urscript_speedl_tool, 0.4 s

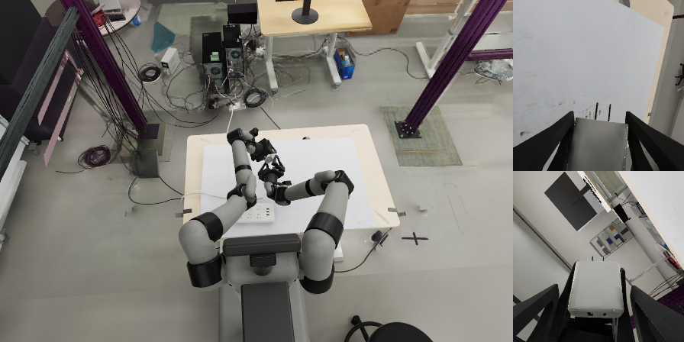R 56 1158 731, 5 9 99, -65 76 -4, 67. L 54 1162 770, 65 73 22, 72 -68 13, 50. Camera 1300, -1 86 50, 100 1 0

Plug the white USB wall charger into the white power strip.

speedl(in_tool([-0.001, -0.001, 0.001, 0.01, 0.00, 0.00]), a=5) # right
rq_move(223) # right
speedl(in_tool([-0.002, -0.001, 0.003, 0.00, 0.00, -0.02]), a=5) # left
rq_move(231) # left
